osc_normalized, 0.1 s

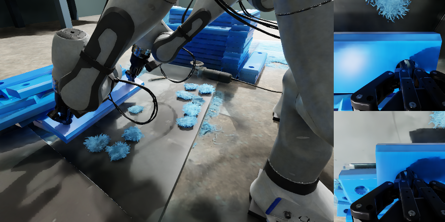R 731 55 109, 42 4 -91, -10 99 0, 8. L 689 449 108, 43 4 -90, -10 99 0, 8. Camera 94 724 501, 45 -72 -54, -85 -53 0

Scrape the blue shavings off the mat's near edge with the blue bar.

[0.000, 0.000, -0.074, 0.003, -0.006, 0.000, 0.50, 0.003, 0.002, -0.074, 0.000, 0.000, 0.000, 0.50]
